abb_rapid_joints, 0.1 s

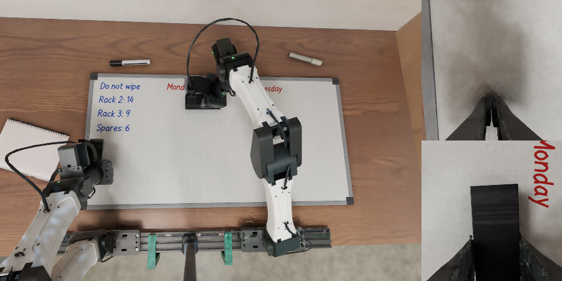R joints 17 142 118 -62 -24 -73, 451 -42 47, -5 39 -92, 100 1 -5, 40. L joints 8 75 24 -20 2 8, 228 279 25, 33 1 -95, 1 -100 0, 0. Camera 147 -3 847, 20 -7 -98, -1 -100 7
T_ROB_R: MoveAbsJ [16.8,142.1,118.4,-62.5,-23.7,-72.5], vmax, fine, tool0;
T_ROB_R: g_MoveTo 40.0;
T_ROB_L: MoveAbsJ [7.7,74.9,24.1,-20.5,2.5,7.5], vmax, fine, tool0;
T_ROB_L: g_MoveTo 0.0;

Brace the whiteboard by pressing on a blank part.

T_ROB_R: MoveAbsJ [10.9,140.1,114.5,-63.6,-22.9,-78.8], vmax, fine, tool0;
T_ROB_R: g_MoveTo 0.0;
T_ROB_L: MoveAbsJ [7.9,76.0,22.5,-21.7,2.4,7.7], vmax, fine, tool0;
